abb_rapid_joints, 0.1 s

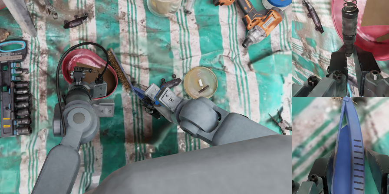R joints -68 66 -17 88 16 -34 3, 311 -13 13, 39 36 -85, 67 -74 0, 37. L joints 76 -69 -5 -98 85 21 39, 426 181 102, 67 4 -74, -72 25 -64, 8. Camera 107 33 1186, 18 -4 -98, -19 -98 0
T_ROB_R: MoveAbsJ [-67.7,65.8,-17.2,88.2,16.5,-33.7,3.0], vmax, fine, tool0;
T_ROB_R: g_MoveTo 37.3;
T_ROB_L: MoveAbsJ [76.0,-69.0,-4.7,-98.3,85.3,20.8,39.0], vmax, fine, tool0;
T_ROB_L: g_MoveTo 8.4;

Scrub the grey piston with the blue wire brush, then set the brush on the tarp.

T_ROB_R: MoveAbsJ [-67.6,65.8,-17.2,88.2,16.5,-33.9,3.0], vmax, fine, tool0;
T_ROB_R: g_MoveTo 0.0;
T_ROB_L: g_MoveTo 0.0;
